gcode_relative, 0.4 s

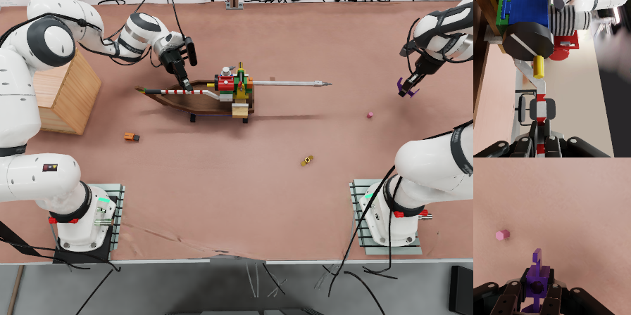R 404 -646 103, -18 13 -97, 59 -77 -22, 24. L 378 165 178, -88 -47 2, 2 -1 100, 12. Camera -225 8 1027, 37 -1 -93, -2 -100 0

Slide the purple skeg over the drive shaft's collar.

T1 G91 G1 X-10.0 Y18.9 Z18.5 A3.2 B8.5 C-13.1 S0.2
T2 G91 G1 X0.0 Y0.0 Z0.0 A0.0 B0.0 C0.0 S0.0
